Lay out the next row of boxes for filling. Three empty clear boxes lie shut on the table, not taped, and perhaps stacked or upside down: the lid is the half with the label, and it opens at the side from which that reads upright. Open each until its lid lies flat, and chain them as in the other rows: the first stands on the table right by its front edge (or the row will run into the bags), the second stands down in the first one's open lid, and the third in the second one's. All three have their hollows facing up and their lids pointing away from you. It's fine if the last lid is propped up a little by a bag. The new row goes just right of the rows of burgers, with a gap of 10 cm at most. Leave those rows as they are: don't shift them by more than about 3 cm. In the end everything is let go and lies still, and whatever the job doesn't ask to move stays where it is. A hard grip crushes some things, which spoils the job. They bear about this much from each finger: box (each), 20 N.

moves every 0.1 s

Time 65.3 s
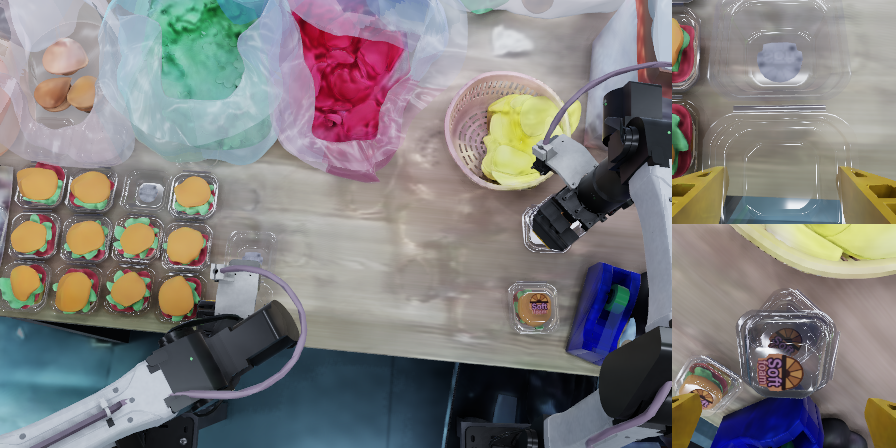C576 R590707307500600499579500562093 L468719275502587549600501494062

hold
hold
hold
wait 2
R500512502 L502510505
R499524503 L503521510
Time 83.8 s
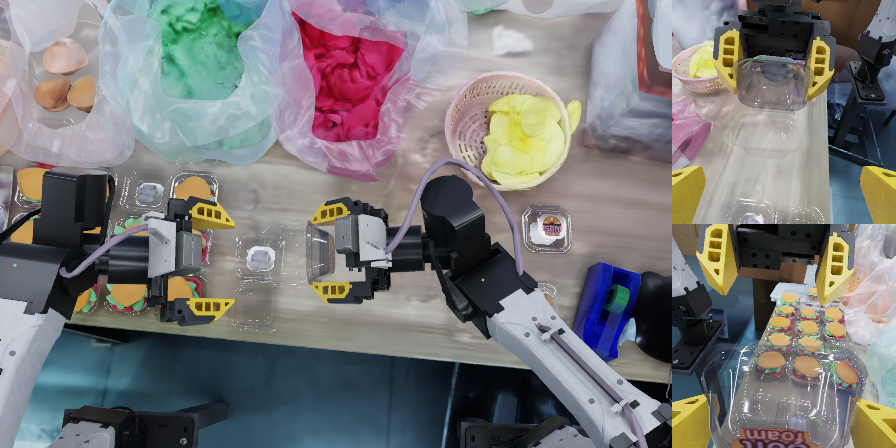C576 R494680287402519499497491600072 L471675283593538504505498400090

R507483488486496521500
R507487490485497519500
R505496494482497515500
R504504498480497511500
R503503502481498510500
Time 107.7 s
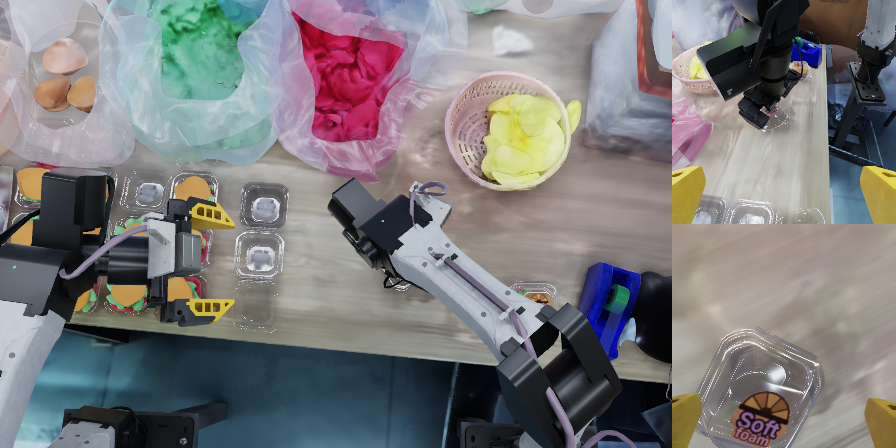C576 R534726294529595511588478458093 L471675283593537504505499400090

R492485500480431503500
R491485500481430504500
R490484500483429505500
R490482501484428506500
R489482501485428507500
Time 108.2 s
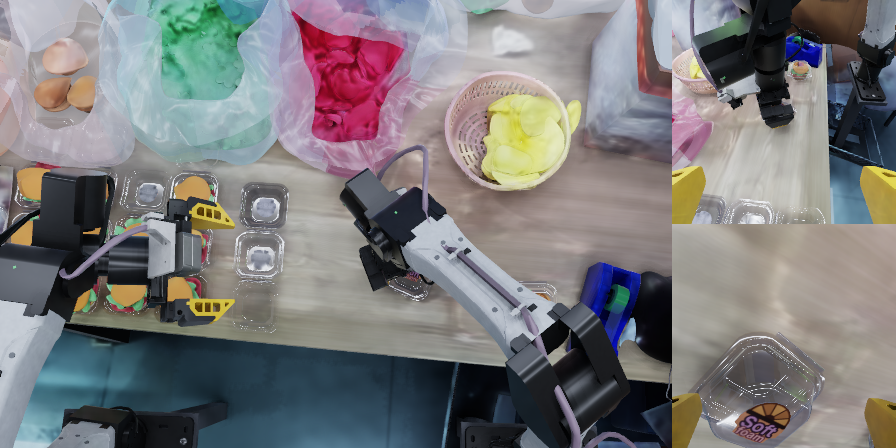C576 R534726294522597505588478541093 L471675283593538504505499400090

R489482501486428508500
R489482500487428509500
R489481500488427510500
R488481501490427511500
R488481501491427511500
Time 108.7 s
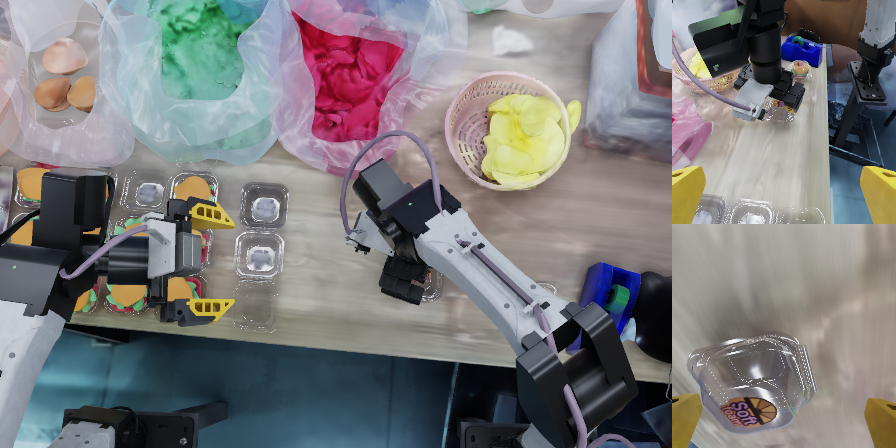C576 R534725294515599501527495596093 L471675283593538504505499400090

R487481501493431512500
R487481500494434512500
R487481500496445512500
R487481500497453512500
R488482500499469511500
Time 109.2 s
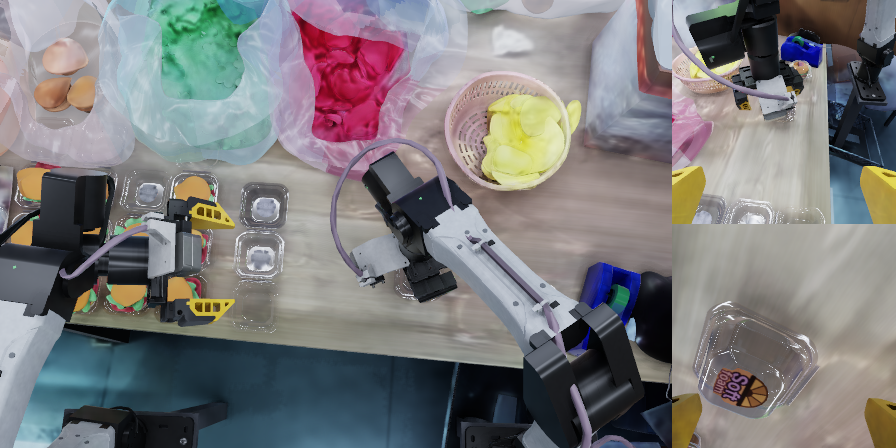C576 R534724295508600498461505592093 L471675283593538504505499400090

R488482500500481509500
R489483500501490508500
R489483500501494508500
R489484500501496508500
R489484500502497508500
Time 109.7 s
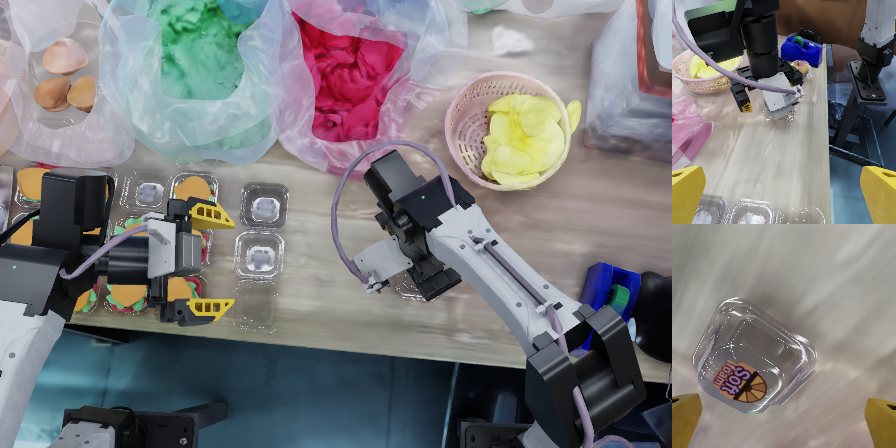C576 R533723295505600498451505587093 L471675283593538504505499400090

R491486500502498506500
R494491500501499504500
R497497500
hold
hold
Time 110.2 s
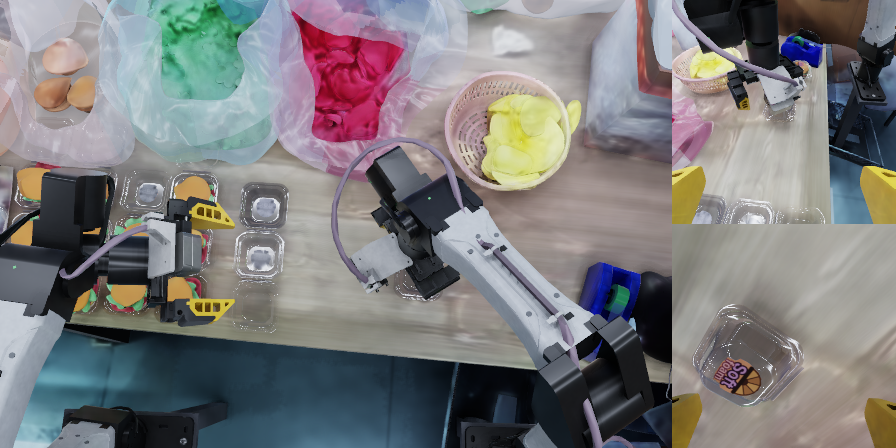C576 R531720295500600499449501586093 L471675283593538504505499400090

hold
hold
R503501497500510499500
R505501494500519499500
R509501489500534499500
R513503484499546499500
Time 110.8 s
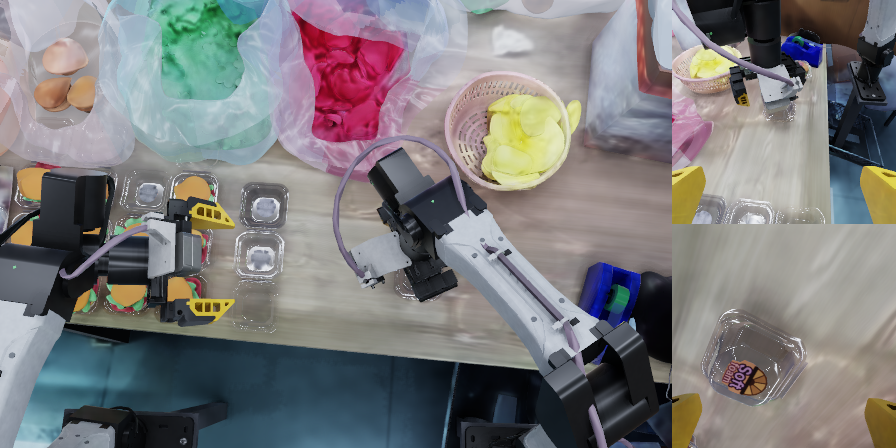C576 R532719294500600500466500594093 L471675283593538504505499400090

R514513483498549499500
R513522485498549499500
R510534489498535499500
R508540492498522498500
R507536493497512498500
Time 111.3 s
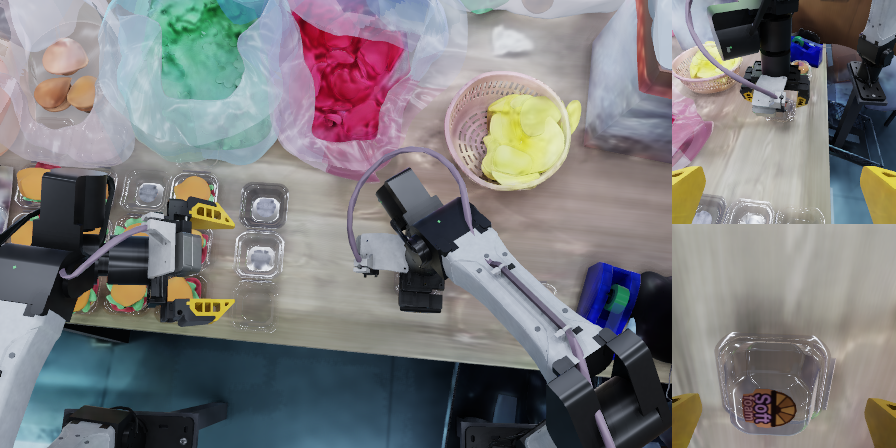C576 R534726291499600502507498600093 L471675283593538504505499400090

R508534492497507497500
R508528492496505497500
R508523491495504496500
R507518492495503497500
R507516493496503497500
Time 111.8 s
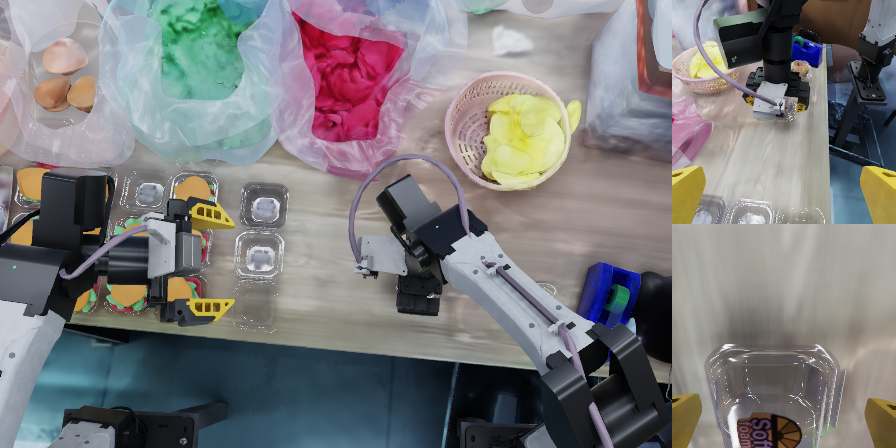C576 R534729290498600502510498599093 L471675283593538504505499400090

R507516493496503497500
R507516493496503497500
R506514494497502497500
R503508497
R501503500
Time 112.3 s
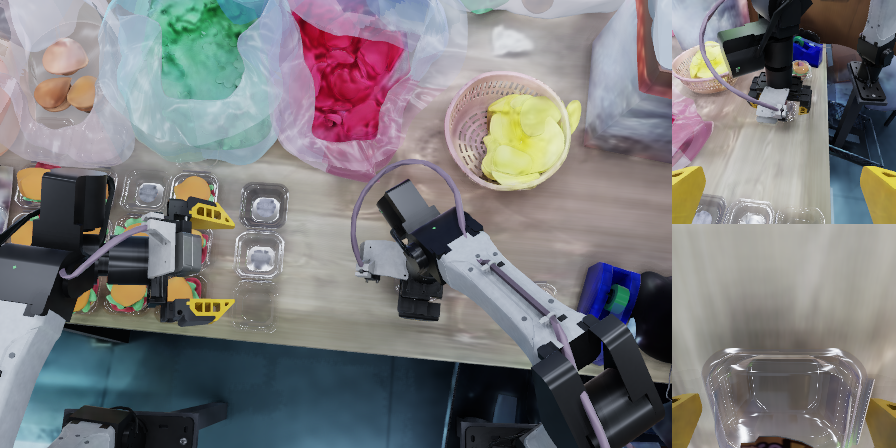C576 R535733288501600499512501599093 L471675283593538504505499400090

hold
hold
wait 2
R501500501500500500495
R501500500500500500495
R501500500500500500495
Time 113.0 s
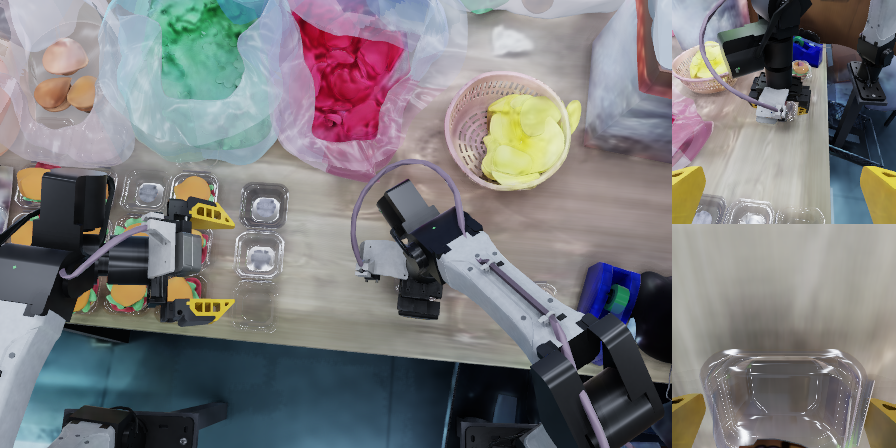C576 R535734288501600499513501599088 L471675283593538504505499400090

R501500500500500500495
R501500500500500500495
R501500500500500500495
R500500500500500500495
R500500500500500500495
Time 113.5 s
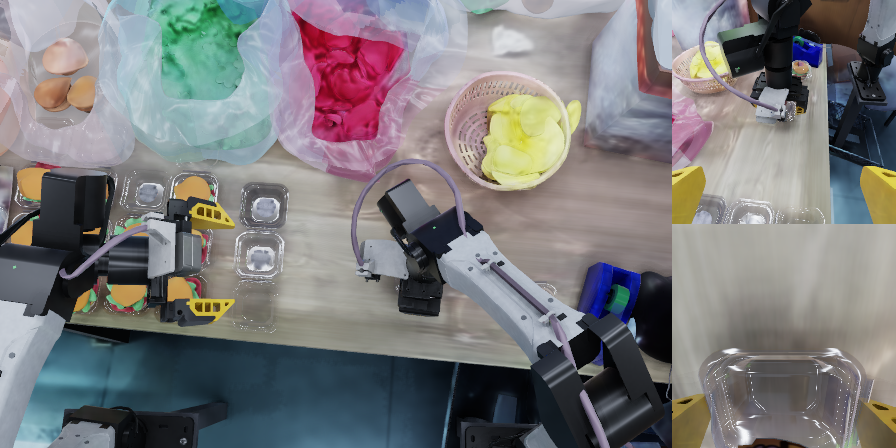C576 R536734288501600499513501599079 L471675283593538504505499400090

R500499500500500500495
R500500500500500500495
R500500500500500500495
R500500500500500500495
R500500500500500500495
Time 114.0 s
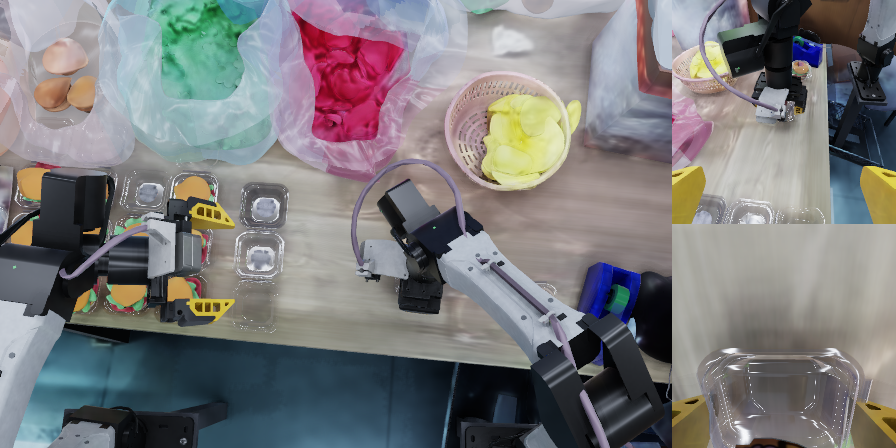C576 R536734288501600499513501599073 L471675283593538504505499400090

hold
hold
R500497500500505500508
R500494500500511500500
R500493500500528500500
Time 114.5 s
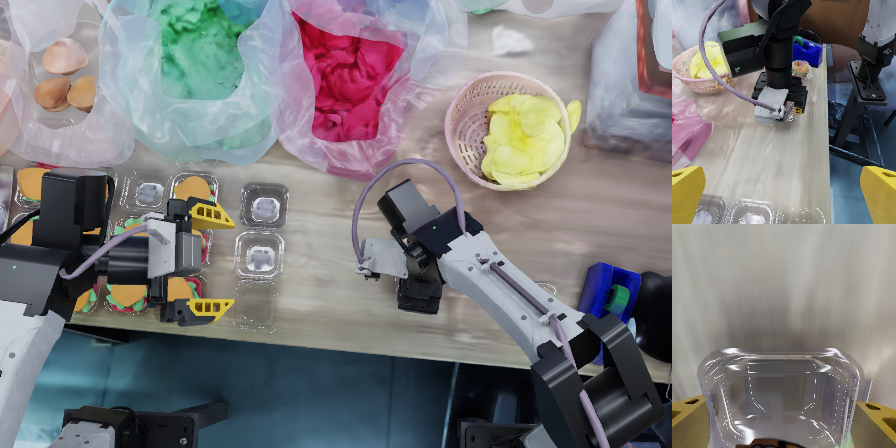C576 R536734288501600499519501598073 L471675283593538504505499400090

R499492501501542500500
R499492502501556500500
R498493502501563500500
R498495503502558500500
R497497504502551501500
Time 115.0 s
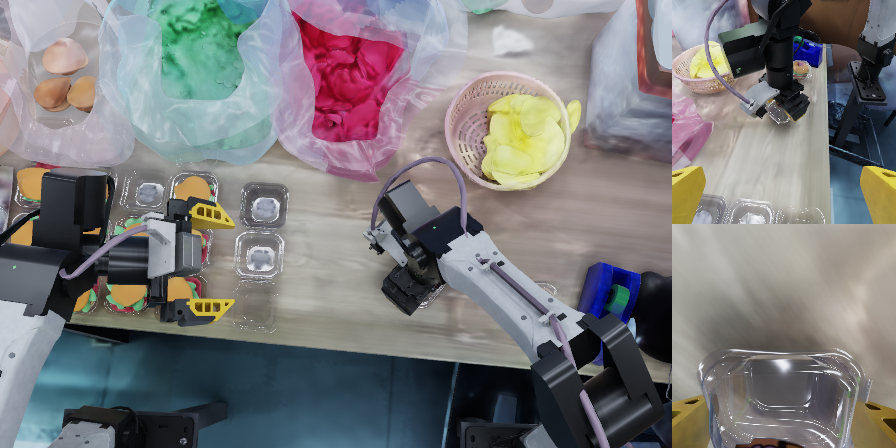C576 R536734287501600497573501569073 L471675283593538504505499400090

R498498504502536501500
R498499504502524501500
R498499504502514500500
R499499503501508500500
R499499503501505500500
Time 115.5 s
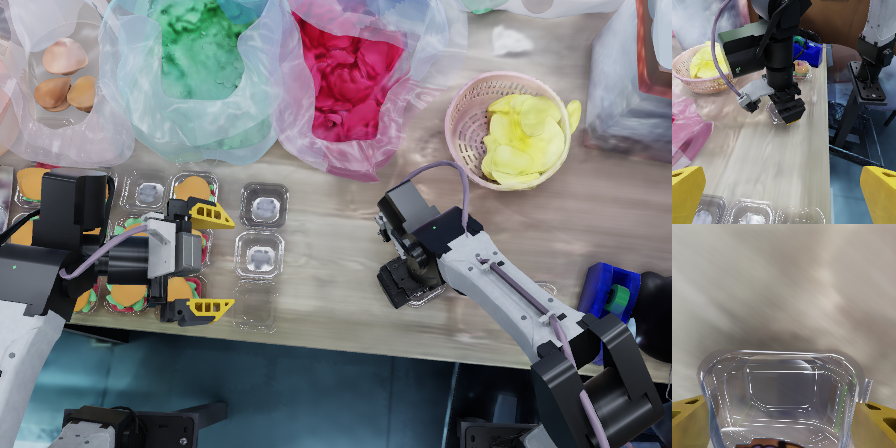C576 R536734288501600498587500549073 L471675283593538504505499400090

R499499503501503500500
R499499503
R499499503
R499499503
R499499503
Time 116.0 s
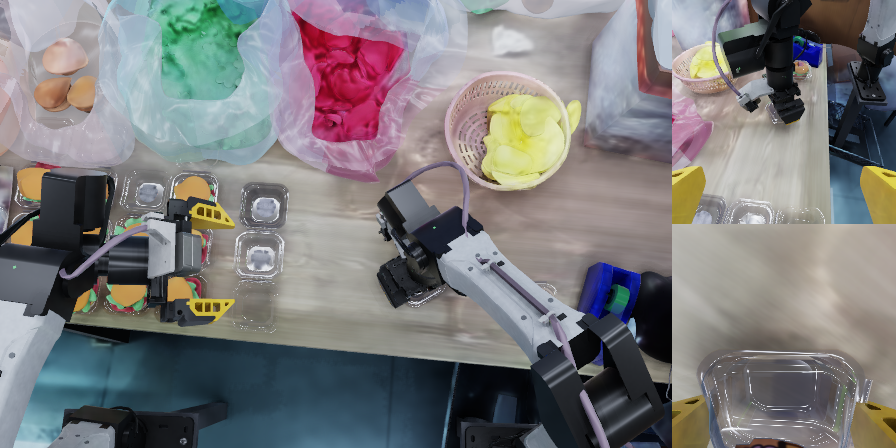C576 R536734288501600498589500546073 L471675283593538504505499400090

R499499503
R499499503
R499499502
R499499502
R500499502
R499499501
R499499501
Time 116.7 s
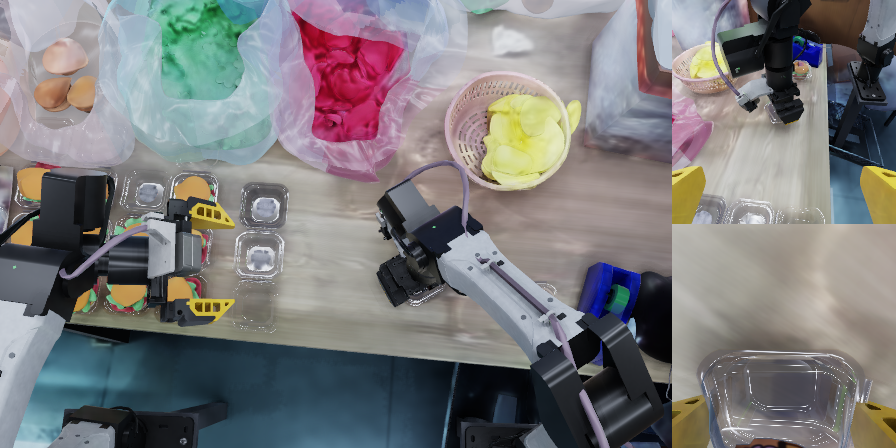C576 R536733288501600498589500546073 L471675283593538504505499400090

hold
hold
R500499500500500501521
R500499500500500501521
R500499499500500501511
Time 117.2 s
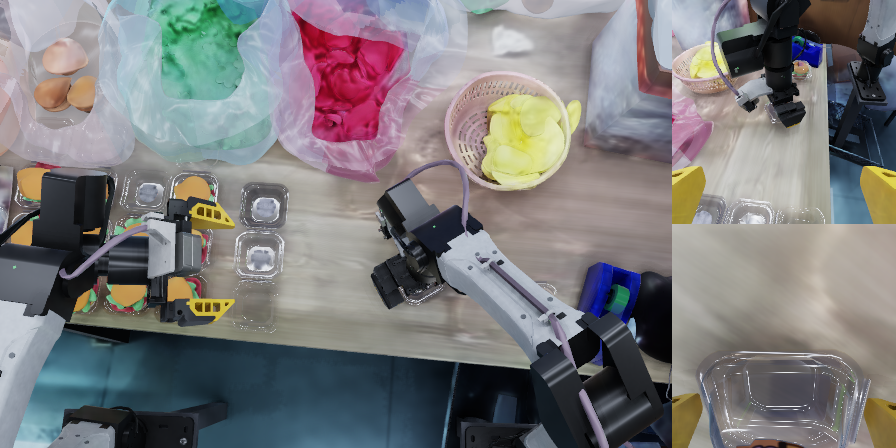C576 R536733289501600499589500546093 L471675283593538504505499400090

hold
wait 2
R500485499
R500471499
R498460501
R496455505503500502500
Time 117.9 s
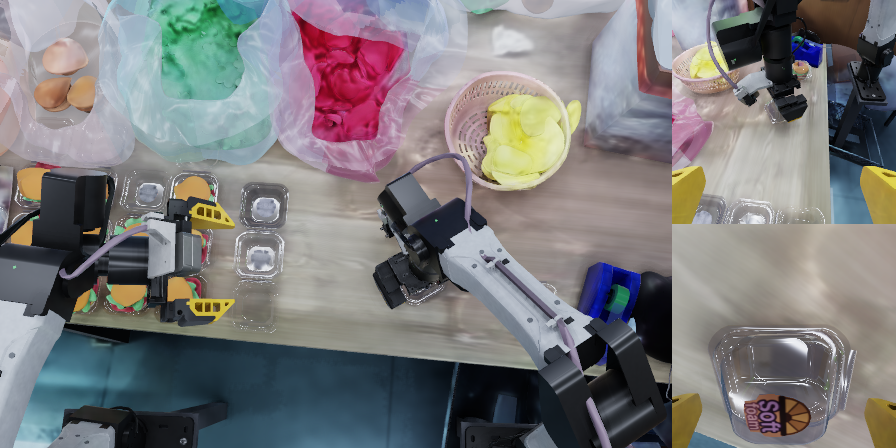C576 R536727288503600496589499546093 L471675283593538504505499400090

R496466505504489503500
R497480503503479503500
R499489499501463501500
R500491498501452501500
R499490499501442501500
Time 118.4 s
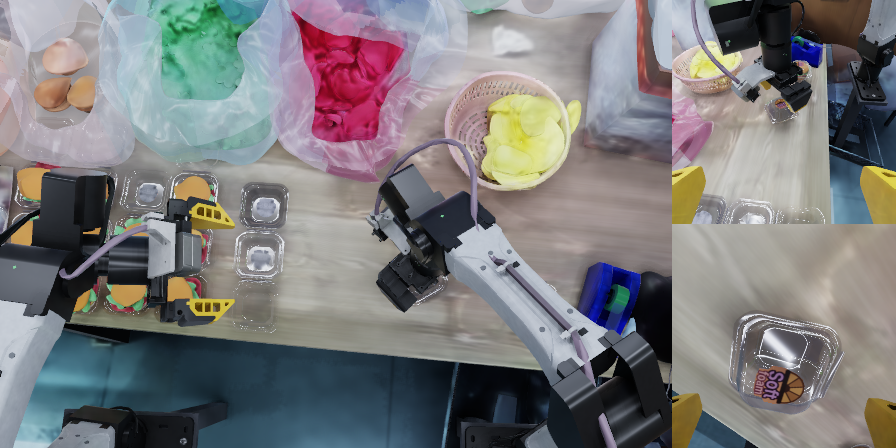C576 R536722289502600498569500572093 L471675283593538504505499400090

R499490499501436501500
R498489500501432502500
R498489500501430502500
R498489499501433502500
R498490499501437501500
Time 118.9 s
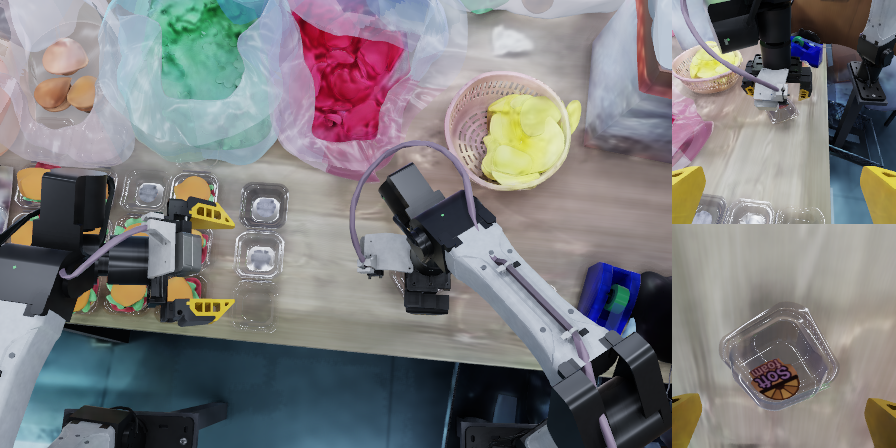C576 R536722289502600498498502600093 L471675283593538504505499400090

R498490499501447501500
R498490499502456502500
R498491498502470501500
R498491498501482501500
R499492498501490501500
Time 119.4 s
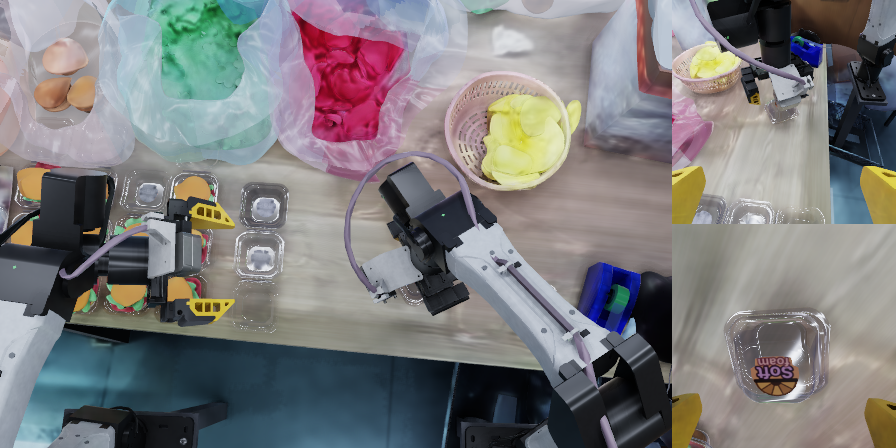C576 R536721289501600498458503591093 L471675283593538504505499400090

R499492498501494501500
R498492498501496501500
R498492498501497501500
R498493498
R499494499
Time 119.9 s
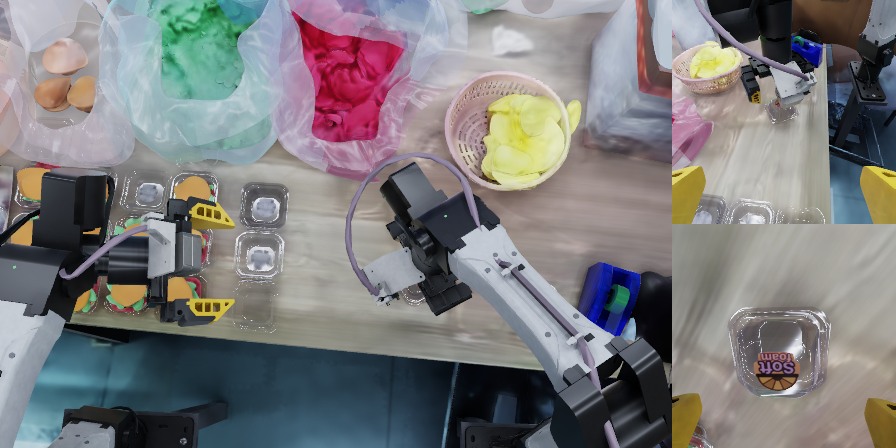C576 R536719289501600499455502589093 L471675283593538504505499400090

R499497499
hold
hold
hold
R500512497
R500524495500499500500
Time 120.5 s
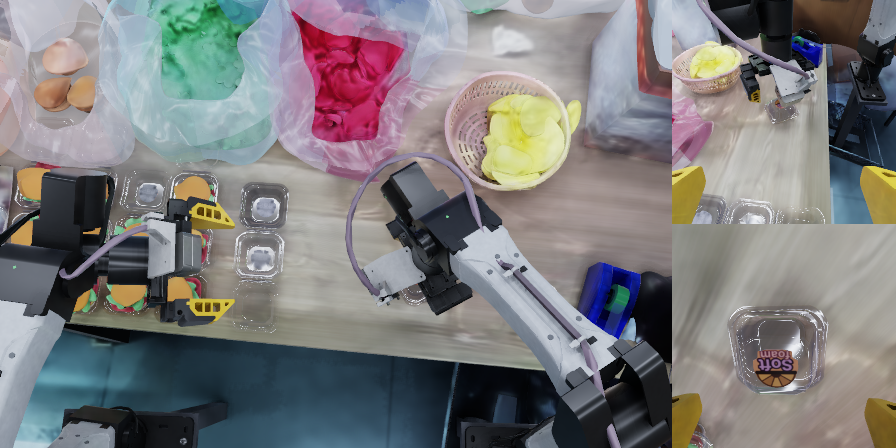C576 R535720290500600501454499589093 L471675283593538504505499400090

R502535493
R505540489497499498500
R505537489496498497500
R505535489495499497500
R505529489495499497500
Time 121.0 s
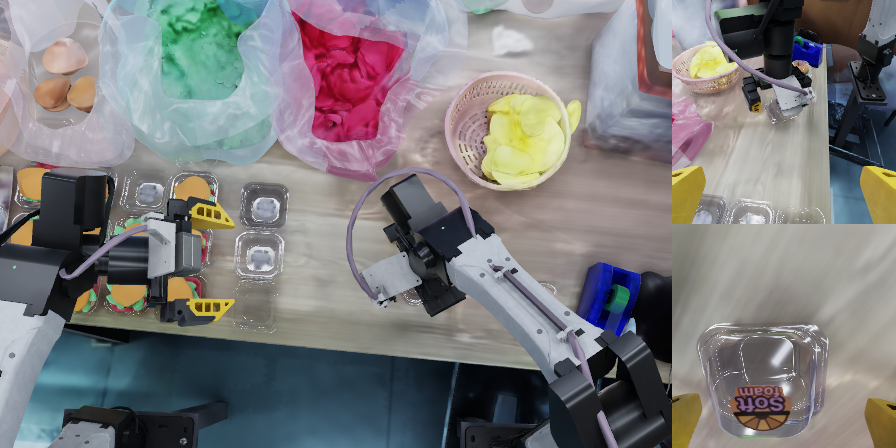C576 R535728290498600503454496589093 L471675283593538504505499400090

R505523488495499496500
R505518489495499497500
R504517490495499497500
R505517490495499497500
R504517490495499497500
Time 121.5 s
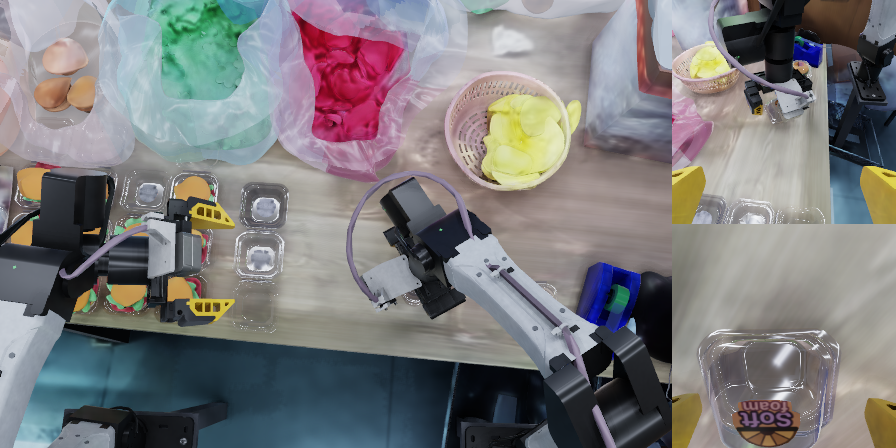C576 R536731289499600501454498589093 L471675283593538504505499400090

R504514492496499497500
R501508495
R500503498
hold
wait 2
R501501500500501500495
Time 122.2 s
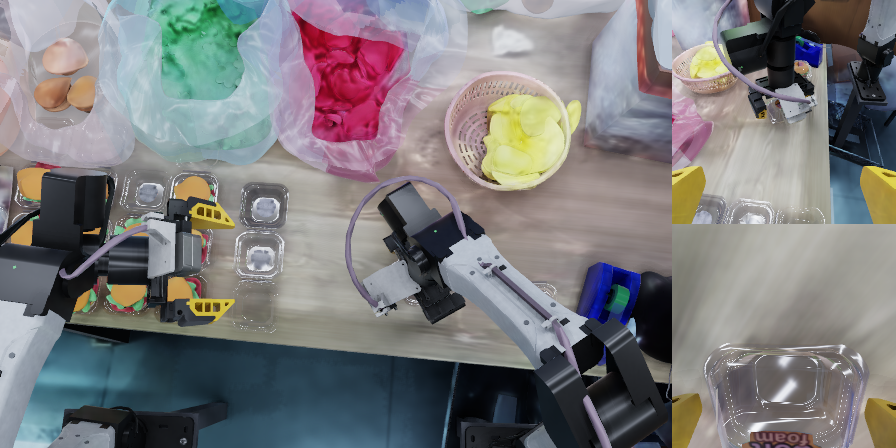C576 R536733287501600499453502588092 L471675283593538504505499400090

R501501500500501500495
R501500500500500500495
R500500501500500500495
R500500501500501500495
R500500501500500500495
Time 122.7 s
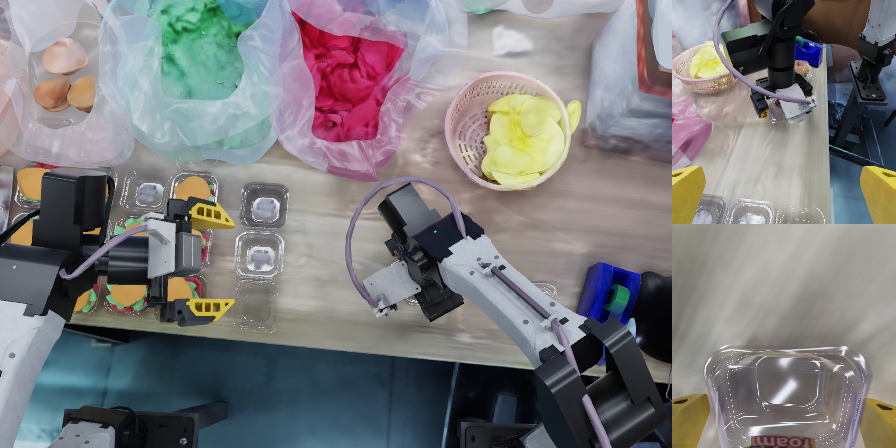C576 R536734287501600498453502588083 L471675283593538504505499400090

R500499501500500500495
R500499501500500500495
R500499501500500500495
R500499501500500500495
R500499501500500500495
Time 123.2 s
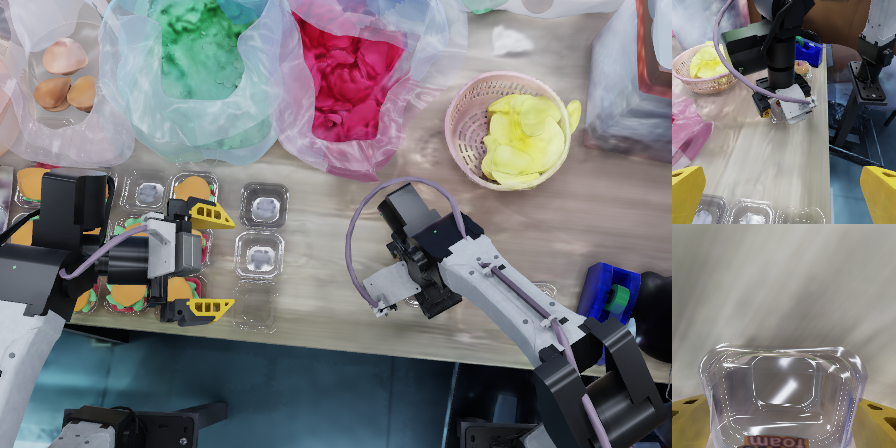C576 R536734287501600498453502588074 L471675283593538504505499400090

R500499501501500500495
R500499501501500500495
hold
hold
R499486502500500500508
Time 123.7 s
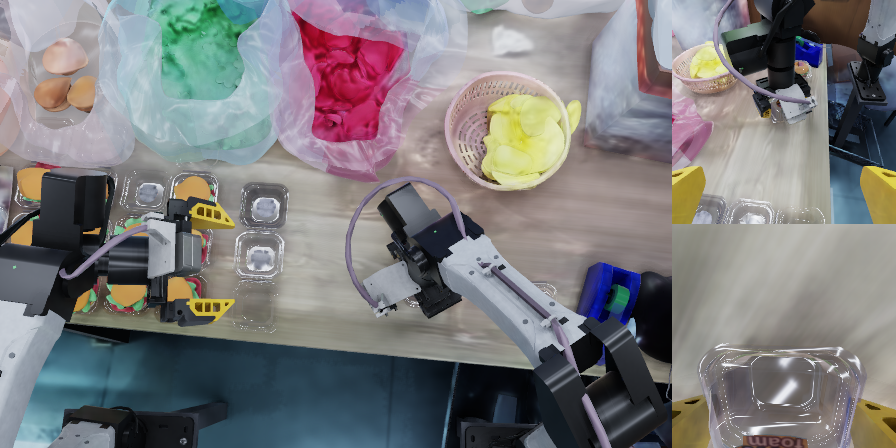C576 R536733287501600498453503588072 L471675283593538504505499400090

R499474503
R493454506502502502500
R487440509505504505500
R467436508506511510500
R449439507506517514500
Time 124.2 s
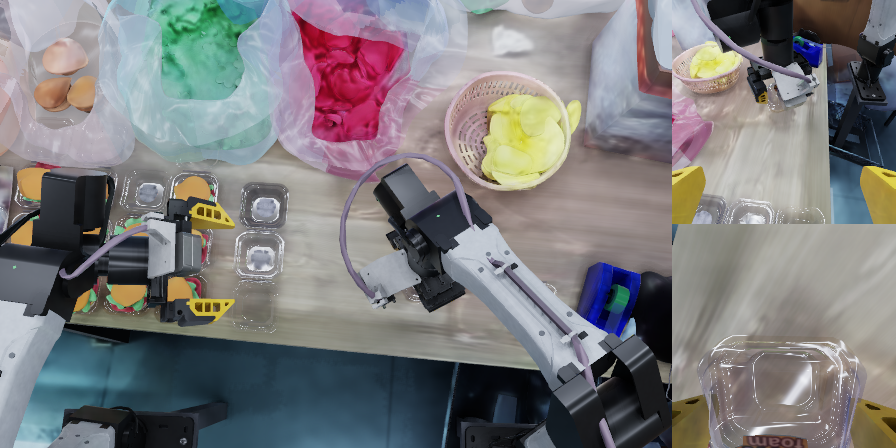C576 R532717288501600497456503590072 L471675283593538504505499400090

R435448499503523517500
R431457492498528519500
R436467487493528517500
R443473484490527515500
R454477484490523513500
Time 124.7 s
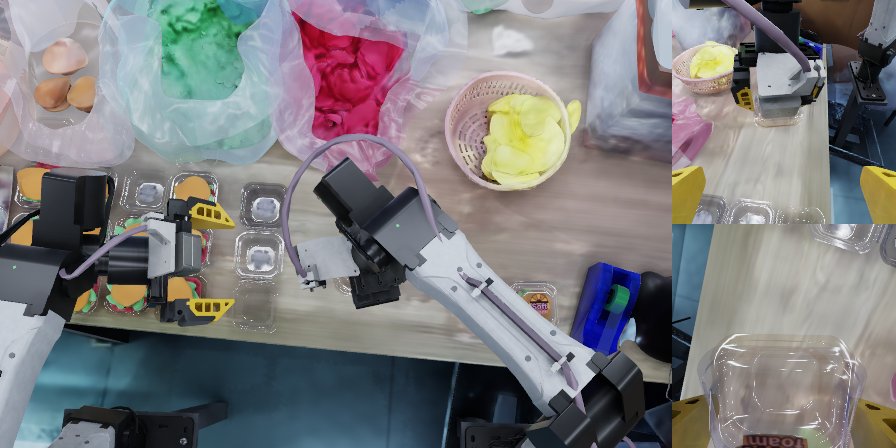C576 R508702287482598502482495598072 L471675283593538504505499400090

R461478485491519511500
R474482489492513511500
R483486493494509512500
R489487495495505514500
R492485495495503517500
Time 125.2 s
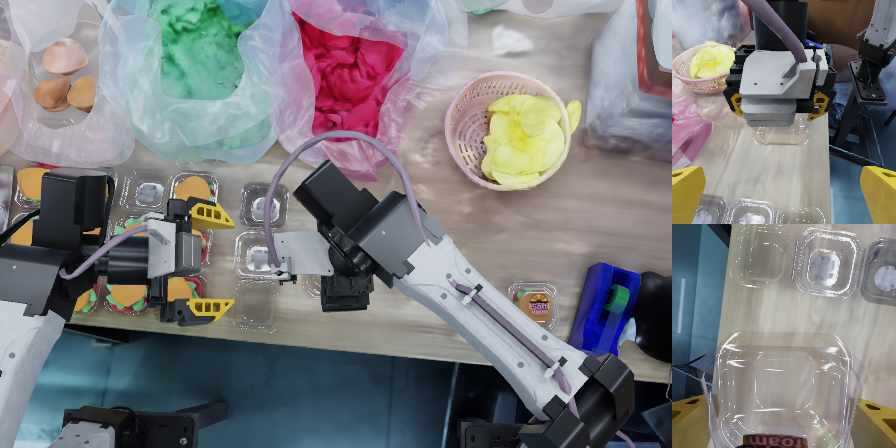C576 R499699285470595499493499600072 L471675283593538504505499400090

R495481492495502520500
R497475494496502523500
R497472493495501526500
R497472492494500528500
R496472490494499529500
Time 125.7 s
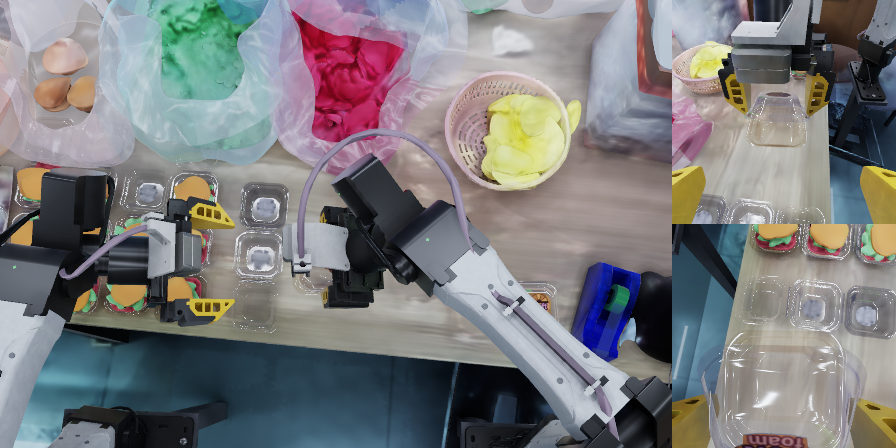C576 R498694286444583500496498600072 L471675283593538504505499400090

R496472489493498529500
R497472488493498530500
R498472488492498530500
R499473486491498530500
R500473486491498530500
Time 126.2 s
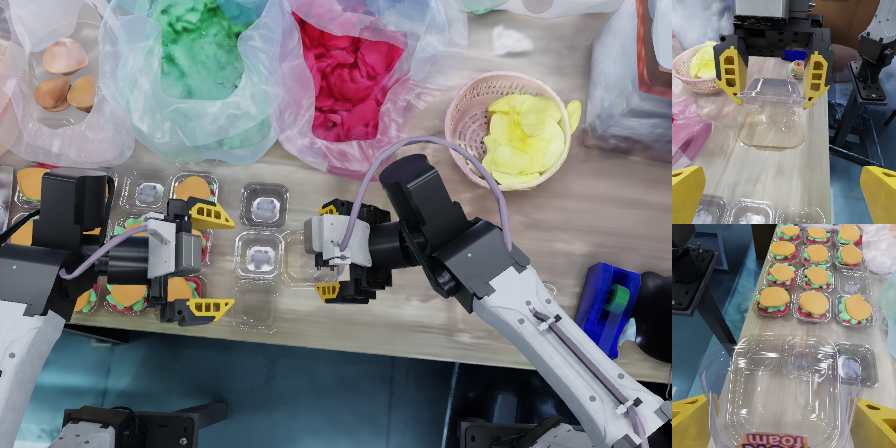C576 R495687287418557501497495600072 L471675283593538504505499400090

R502474485490497529500
R503476485489497528500
R504478485489496527500
R505481484487496525500
R507484485486495523500
